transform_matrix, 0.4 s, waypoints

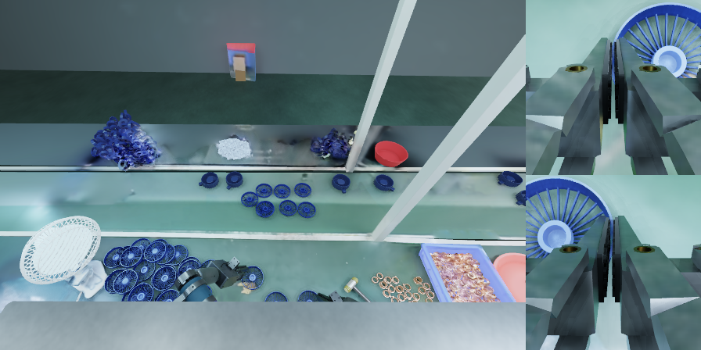R 265 -202 25, 44 23 -87, 46 -89 0, 2. L 365 81 28, 37 -33 -87, -66 -75 1, 2. Base. Camera 52 1 948, 66 1 -75, 0 -100 -1
right matrix: 0.771 0.458 0.442 0.265 0.395 -0.889 0.232 -0.202 0.499 -0.004 -0.866 0.025; gripper: 0.002
left matrix: 0.653 -0.660 0.372 0.365 -0.569 -0.751 -0.333 0.081 0.499 0.006 -0.867 0.028; gripper: 0.002
base: 0.000 0.000 0.000

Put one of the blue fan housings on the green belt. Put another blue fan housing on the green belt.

right matrix: 0.770 0.460 0.443 0.268 0.393 -0.888 0.238 -0.200 0.502 -0.009 -0.865 0.048; gripper: 0.000
left matrix: 0.659 -0.653 0.373 0.367 -0.569 -0.757 -0.320 0.083 0.492 -0.001 -0.871 0.048; gripper: 0.000
